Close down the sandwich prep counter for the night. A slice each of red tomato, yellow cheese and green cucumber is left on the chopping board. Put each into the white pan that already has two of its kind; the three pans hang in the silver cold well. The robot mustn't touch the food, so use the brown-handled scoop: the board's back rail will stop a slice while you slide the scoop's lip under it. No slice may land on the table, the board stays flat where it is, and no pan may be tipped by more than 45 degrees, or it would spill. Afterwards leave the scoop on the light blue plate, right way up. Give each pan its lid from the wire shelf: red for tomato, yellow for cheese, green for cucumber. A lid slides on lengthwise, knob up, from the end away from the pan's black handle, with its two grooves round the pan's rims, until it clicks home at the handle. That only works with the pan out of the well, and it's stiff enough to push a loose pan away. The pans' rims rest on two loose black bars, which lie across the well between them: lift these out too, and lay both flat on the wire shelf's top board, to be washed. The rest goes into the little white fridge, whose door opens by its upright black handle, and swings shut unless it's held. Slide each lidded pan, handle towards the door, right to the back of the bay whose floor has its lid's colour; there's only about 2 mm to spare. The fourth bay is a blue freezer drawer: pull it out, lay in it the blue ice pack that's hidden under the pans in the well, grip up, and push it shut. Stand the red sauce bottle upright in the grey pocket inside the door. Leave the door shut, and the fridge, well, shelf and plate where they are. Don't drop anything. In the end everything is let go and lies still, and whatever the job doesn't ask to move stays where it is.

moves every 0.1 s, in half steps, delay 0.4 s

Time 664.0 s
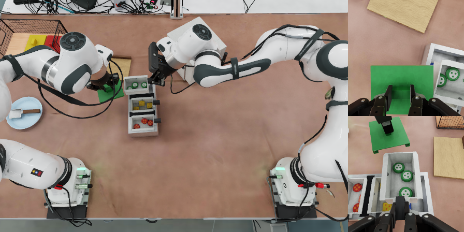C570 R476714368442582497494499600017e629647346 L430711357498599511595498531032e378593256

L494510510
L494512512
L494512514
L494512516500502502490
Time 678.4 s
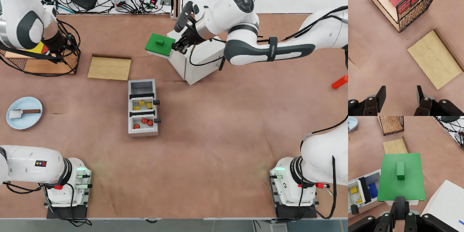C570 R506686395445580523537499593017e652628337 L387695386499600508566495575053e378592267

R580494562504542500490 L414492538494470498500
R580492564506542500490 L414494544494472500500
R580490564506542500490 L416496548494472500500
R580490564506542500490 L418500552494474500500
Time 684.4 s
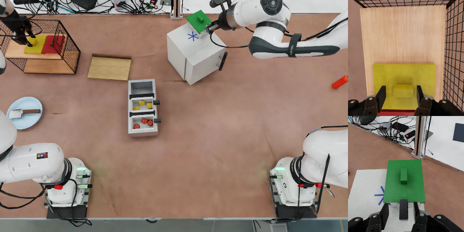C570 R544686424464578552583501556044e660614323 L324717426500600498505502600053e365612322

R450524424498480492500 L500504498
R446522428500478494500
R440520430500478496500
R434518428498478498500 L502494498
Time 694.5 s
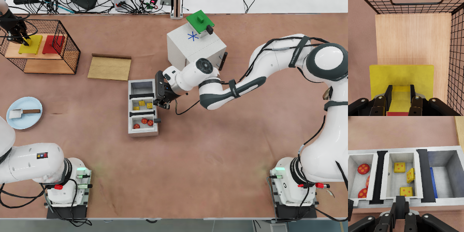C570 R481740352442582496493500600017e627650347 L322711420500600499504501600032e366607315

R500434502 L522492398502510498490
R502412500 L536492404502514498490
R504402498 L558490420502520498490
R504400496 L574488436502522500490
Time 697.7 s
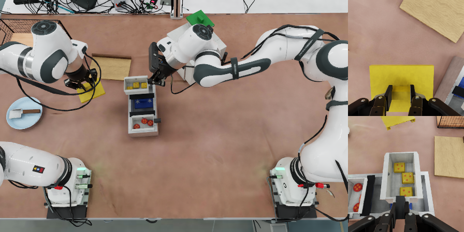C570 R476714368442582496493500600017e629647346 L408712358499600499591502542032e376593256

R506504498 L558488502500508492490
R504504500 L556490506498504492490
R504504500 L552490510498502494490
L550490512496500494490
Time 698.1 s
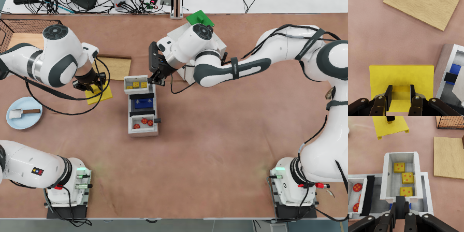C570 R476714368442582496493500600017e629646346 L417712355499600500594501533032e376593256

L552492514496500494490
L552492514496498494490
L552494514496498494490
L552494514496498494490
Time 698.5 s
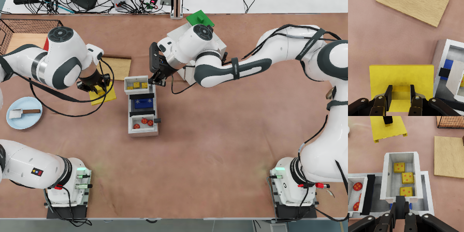C570 R477714368442582496493500600017e629646346 L421712354499600501595500530032e376593256

L548492514496498494490
L542492514496498494490
L536492512496498492490
L534492512496498492490
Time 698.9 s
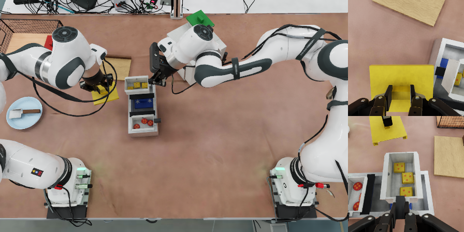C570 R477714368442582496493500600017e629646346 L424712355499600502595500530032e377593257

L532492512496498494490
L530492512496498494490
L526494510496498496490
L516496508
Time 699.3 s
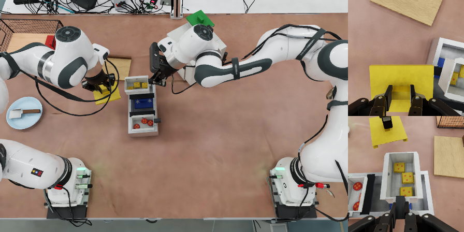C570 R477714368442582497493500600017e629646346 L425712355499600502595500530032e377593258

L506498504
hold
L492498498
L492498496
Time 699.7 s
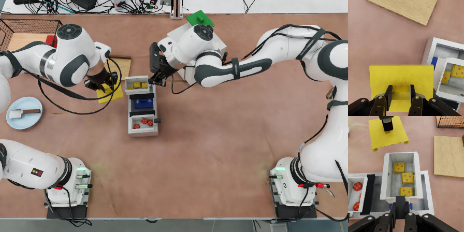C570 R477714368443582497494500600017e629646346 L429711356502600501595498531032e378592260

L494498496
L496496496
L498496496
L498496496
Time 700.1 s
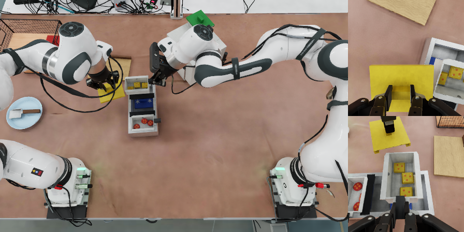C570 R477714368443582497494500600017e629646346 L430711357502600500595498531032e379592262

L498496498
L498496498
L502502500
L506508502504502498490
L512514504
L516518508506500498490
L514520508
L510520506
L506522508
L504522512
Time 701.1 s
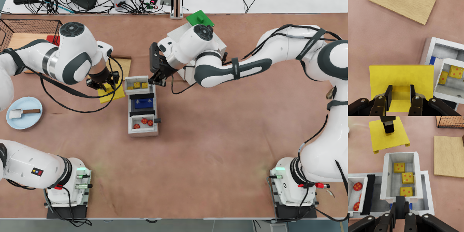C570 R477714368443582496494500600017e629646346 L430711357502600500595498531032e379592261

L504522516502500498490
L504524518
L504526520
L504526522
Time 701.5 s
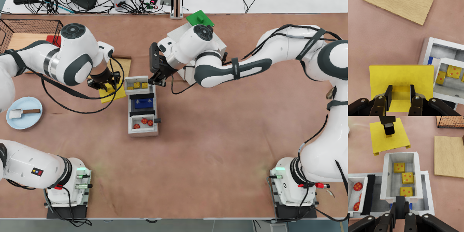C570 R477714368443582496494500600017e629646346 L431711357502600501595498530032e379592261

L504524526500504500490
L502522530
L504518534
L502514538500506500490
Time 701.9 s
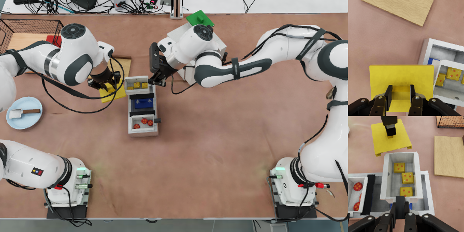C570 R477714368443582496494500600017e629646346 L431712358502600501595497530032e380592262

L502514540500506500490
L502514534500506500490
L500514528
L500514522
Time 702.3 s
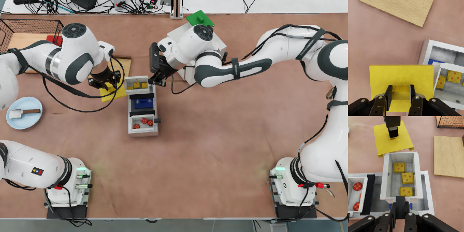C570 R477714368443582497494500600017e629646346 L431713359503600501596497530032e381592264

L500514518
L498514516
L498514516
L498512516
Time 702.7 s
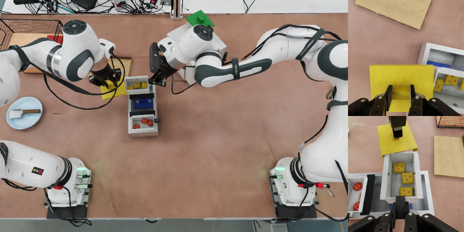C570 R477714368443582497494500600017e629646346 L432713362503600501596497528032e381592267

L500510512
L500508508
R496496498 L500504504
R496494496
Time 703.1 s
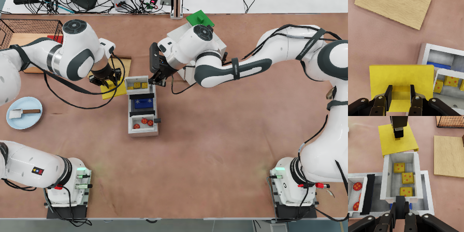C570 R477714368443582497494500600017e629646346 L431714363503600500596497528032e382592268

R496494496
R496496496
R498496498
R498498498
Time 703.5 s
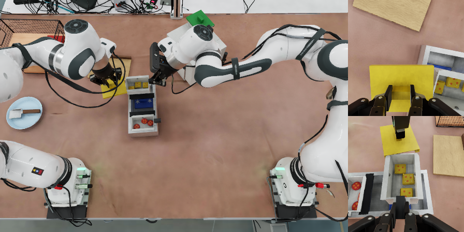C570 R477715369443582497494499600017e629646346 L431715364503600500596497526032e382592270

hold
hold
hold
hold
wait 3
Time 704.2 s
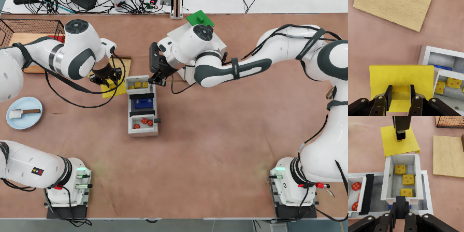C570 R477714369443582497494499600017e629646346 L431715364503600500596497526032e382592270

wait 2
L502496504502506498490
L504496508502510494490
R500502496 L504496508502510494490
R500502496 L500498506500508496490
R500504494 L500500504500506496490
R500504494 L500500502500504496490
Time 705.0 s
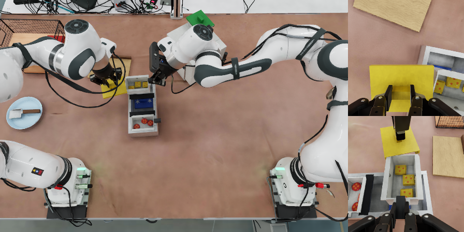C570 R477714369443582497494499600017e629646346 L432715364503600501596497526032e382592270

R500504494
R500504494
R502504494 L500500504498508496490
R502504496 L502500506498510496490
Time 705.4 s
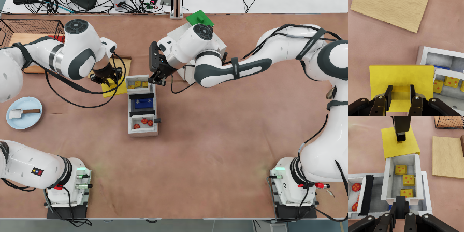C570 R477714369442582498494499600017e629646346 L432715365503600502597496524032e382592270

R502504496 L502500508498512498490
R502504498 L506500510500512498490
R502504498 L508500510498514498490
R504502500 L510500512498514498490
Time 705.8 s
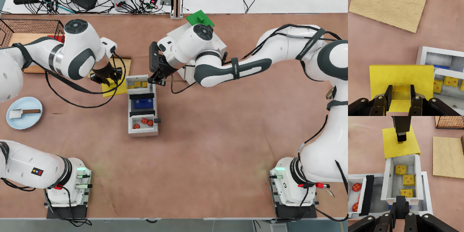C570 R477714369442582497494499600017e629646346 L432715365504600502598496521032e382592270

R504502500 L516500512498514498490
R504502502 L520500514498516498490
R506502502 L524500512498512498490
R506502504 L530500512496510500490
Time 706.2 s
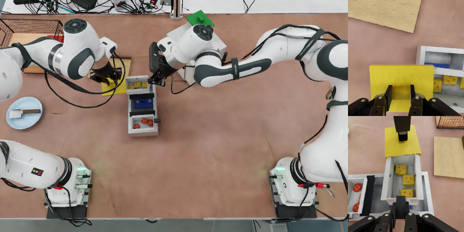C570 R477714368442582497494500600017e629646346 L432715366504600502599496514032e382592270

R506504504 L536500510496508500490
R506504504 L534500510496506500490
R506504504 L526502508
R506502504 L518502506
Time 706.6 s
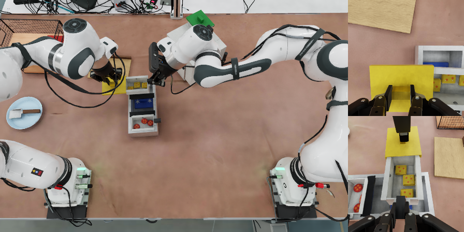C570 R476714368442581496494500600017e629646346 L432715366505600502600495508032e382592271

R506502504 L514502506
R504502504 L514502506
R504502504 L514502506
R504502502 L512502504
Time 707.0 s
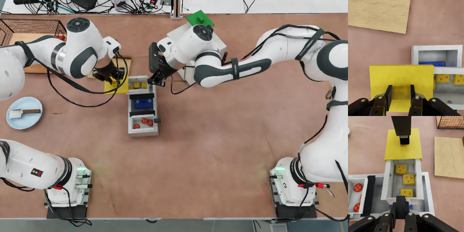C570 R476714368442581496494500600017e629646346 L435714367505600502600495506032e382592272

L510500502
L506500498
hold
hold
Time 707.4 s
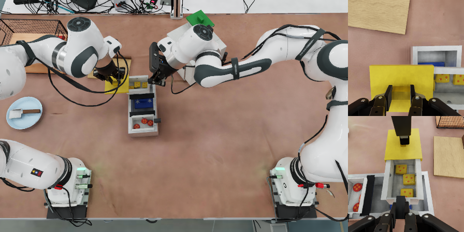C570 R477714368442582497494500600017e629646346 L436715367505600502600495505032e383592273

L496498498
L496498498
L496498498
L496498498
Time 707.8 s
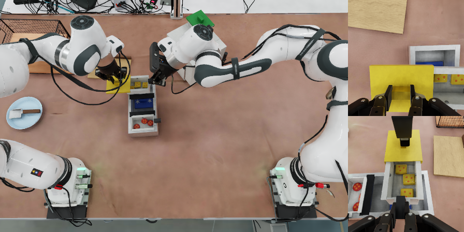C570 R477714368442582497494500600017e629646346 L437715368505600500600495504032e383592275

L496498498
L496498498
L496498498
L512498500
L528498500502498498490
L542498500
L556498502
L562500504504500498490
R500498504 L566504506
R500498504 L568508508
R500500504 L568510510
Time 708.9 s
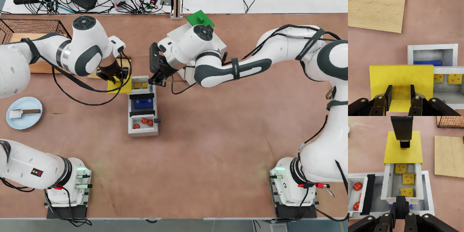C570 R477714368442582496493500600017e629646346 L439714367505600501600495504032e384592275

R498500504 L558508510
R498500504 L558508508
R498498504 L554508508
R498498504 L550508508504502500490
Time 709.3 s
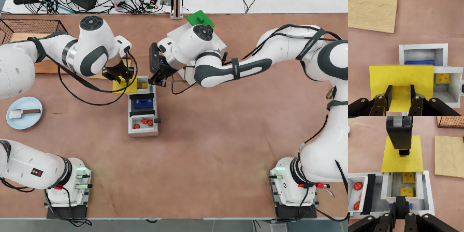C570 R477714368443582496493500600017e629646346 L446713367505600502600495505032e385592276

R498498504 L542508508
R498498504 L538508508
R498498504 L536508508
R498498504 L534508508
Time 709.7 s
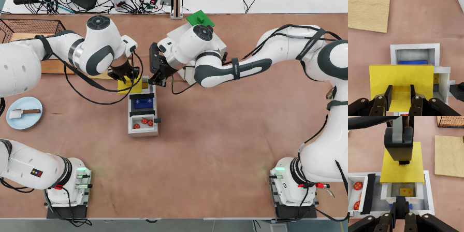C570 R477714368443582496493500600017e629646346 L452714367506600501600494505032e387593279

R498498504 L534508508
L536508508
L534508506
L530508506
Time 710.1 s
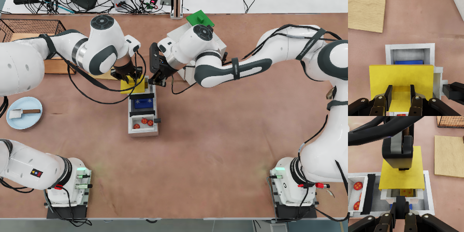C570 R477714368443582496493500600017e629646346 L454713367506600501600494505032e388593280

L526508504
L522508504
L520508504
L520508504
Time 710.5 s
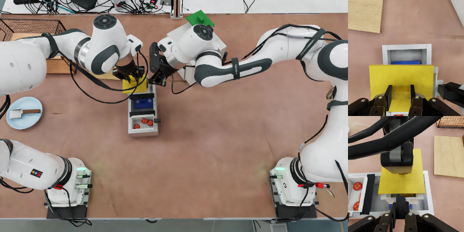C570 R477714368443582497493500600017e629646346 L457713368506600501600493505032e388593281

L518508502
L514510502
L504508502
R496498498 L502506500
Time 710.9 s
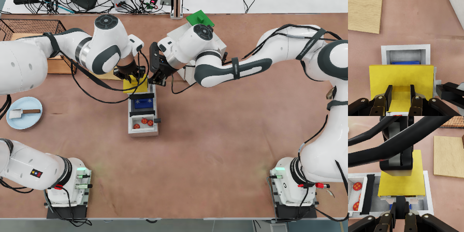C570 R477714368443582497494500600017e629646346 L458713368506600502600494504032e389593282

R496496498
R496494496
R494494496
R494494496
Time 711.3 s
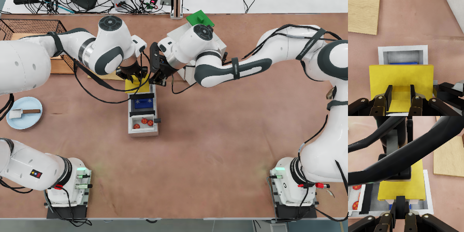C570 R478715369443582497494500600017e629646346 L459714368505600503600495504032e389593283

R496494496 L500502500500500498521
R496494496 L500502500500500498521
R496494496 L500502498500500498521
R498498498 L498502498500498500514
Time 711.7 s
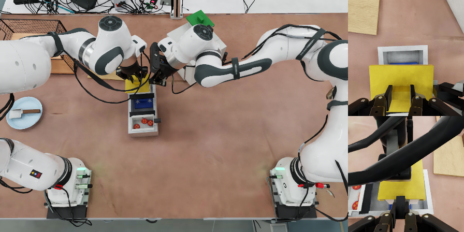C570 R478715369443582497494500600017e629646346 L459714368505600503600494504032e390594283

R502504500 L488502498
R502506502 L488502500
R502506502 L488502500
R502504502 L488502500
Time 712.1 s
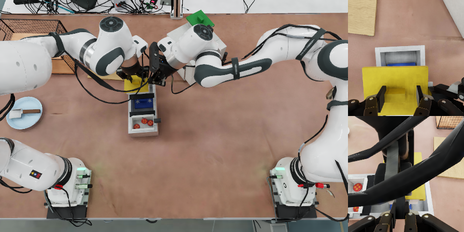C570 R477714368442581497494500600017e629646346 L461714368506600504600494503053e390594283

R502504502 L488502500
R504504502 L490500500
R504504502 L494498498
R504504502 L494472498
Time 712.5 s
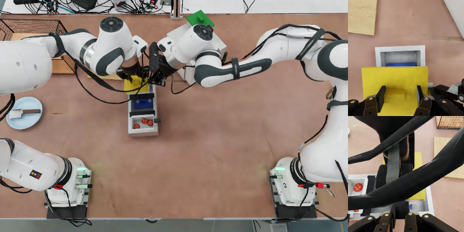C570 R477713368442581497494500600017e629646346 L461714368506600504600494504053e390594283

R502504502 L494448496
R502504502 L474432494500510500500
L454422494500518500500
L430436492500528500500
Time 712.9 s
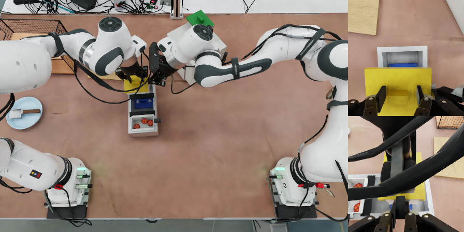C570 R477714368442582497494500600017e629646346 L460715369506600504600494505053e389593283

L416452488500536500500
L408470482500540500500
L406480478500542500500
R512474512500506500490 L420486474498548498500
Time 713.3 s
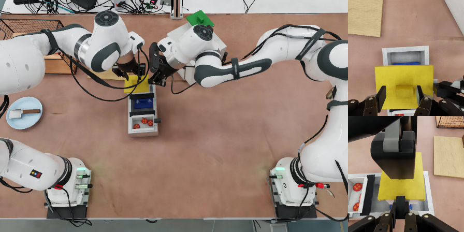C570 R477714368442582497494500600017e629646346 L456708369505600503600495500053e387593279

R524450524500514500490 L436488474498552498500
R536426534500522500490 L464494474500554498500
R548412540502526498490 L486500476500556500500
R558408538502526496490 L506504478500556500500
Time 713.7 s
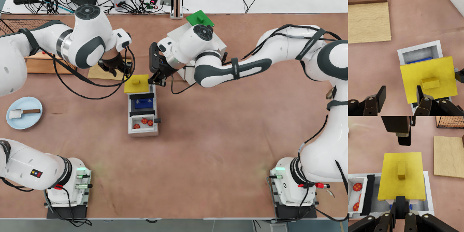C570 R477714368442582497494500600017e629646346 L443704369503600503598497481053e383592273

R562412532502526496490 L520508480500558500500
R566420530502528496490 L530512484500558500500
R570426530500530496490 L534516486500558500500
R576440536500534496490 L538520492502558500500
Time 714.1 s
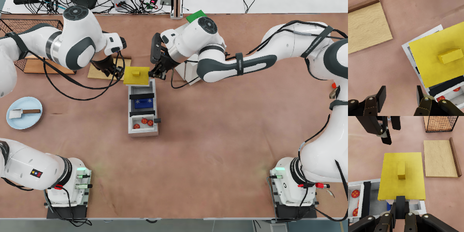C570 R479704374440580501504501600017e632642345 L436705367503600501590498457053e381592269

R582450542498538496490 L540524496502560500500
R588466548498542496490 L542526500502560502496
R590476552500546498490 L542526500502560502500
R590486556500548498490 L542524502502560502494
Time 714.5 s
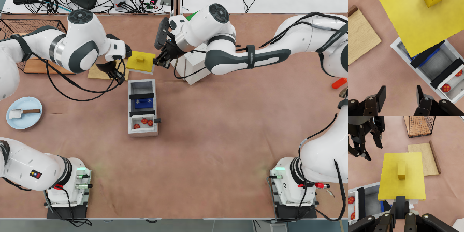C570 R485691381441580511519500598017e638634342 L439706365503600500575498434053e381592269

R590492558502548500490 L542522506504560504500
R590496562504550500490 L544522508504560504500
R590498568506550500490 L548524510504560504500
R590498570508550500490 L558536510504556504500
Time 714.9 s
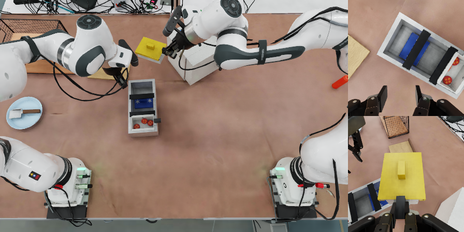C570 R496686389445580522539502592017e644627337 L444710362503600499554498416049e382592272

R590496572508550498490 L566546512504554504500
R584500568508546498490 L570556512502540502500
R576500562508542498490 L568558514502528502500
R562500550510534500490 L558550516502518502500
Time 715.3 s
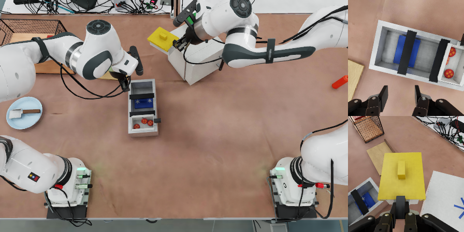C570 R507686398451581532561505579017e647620331 L449714361501600499529499404047e384592276

R544510534510522500490 L542532516502512502500
R530518520510512498490 L528514516502510502500
R522522512508506498490 L518502514504508500500
R514520508508504500490 L514494512504506500500
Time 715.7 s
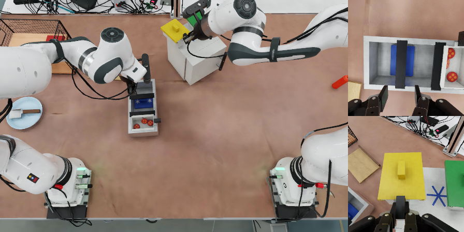C570 R518687407460581542577505564017e648615327 L457722361500600499512499401047e389593282

R508516508508502500490 L512494510504506500500
R506506508508502500490 L512494508504506500500
R504504508508502500490 L510496506504506500500
R504504508508500500490 L508498502
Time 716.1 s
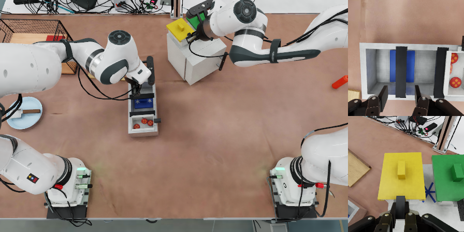C570 R522691410463581545581505558017e647614325 L460725362500600499510499401047e392595287

R504508508508500500490 L504502500
R504508508508500500490
R504506506506502498490
R506504504
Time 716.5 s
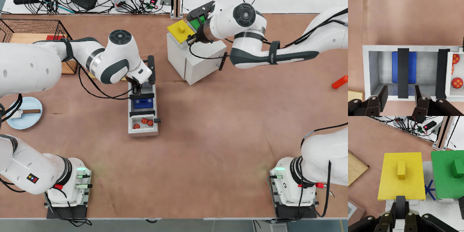C570 R522694410463581546582505557017e647614326 L461724363500600500508500400047e392595287

R506504504
R506504504
R506504504
R506502504
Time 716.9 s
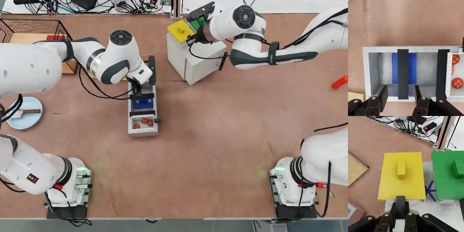C570 R522694410463580546582505558017e646614326 L461724363500600501507501400047e392595287

R508502504
R508500504
R506500502
hold
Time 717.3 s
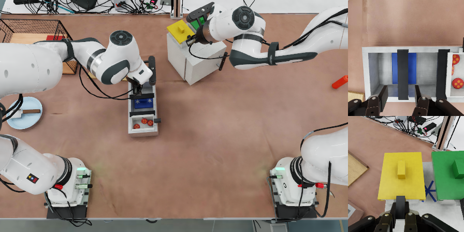C570 R522695410463580547582504558017e646614326 L461725363500600501507501400047e392595287

hold
hold
hold
L500526502
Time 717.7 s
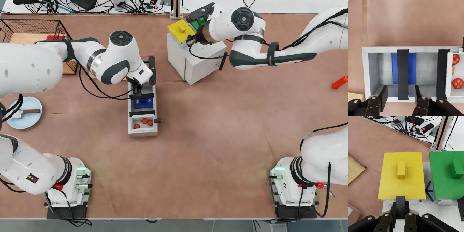C570 R523695411464580548582502557017e645613325 L461725363500600501507501400047e393595287

L500552502
L500552500
L498562498
L498560498
L498554500
L496540500
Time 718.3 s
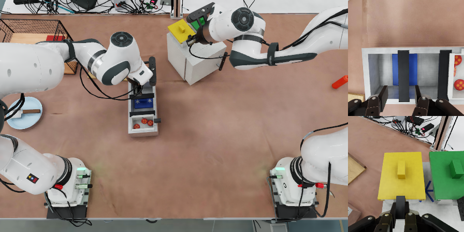C570 R523695411464580549582502557017e645613325 L462727363500600501506501400047e393595288

L494532500
L494528500
L494524500
L494520498
